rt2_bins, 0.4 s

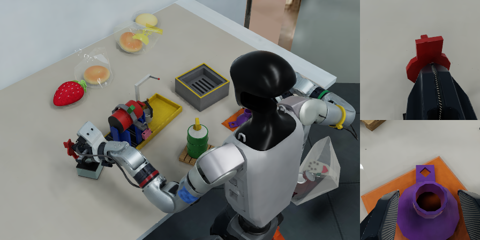R 203 -214 57, 38 73 -56, 88 -47 0, 50. L 417 307 97, 89 34 -32, 36 -93 0, 0. Camera -424 649 1089, 52 -47 -72, -67 -74 0

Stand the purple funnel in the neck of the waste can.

0 128 128 128 127 128 129 202 128 128 128 128 128 128 255
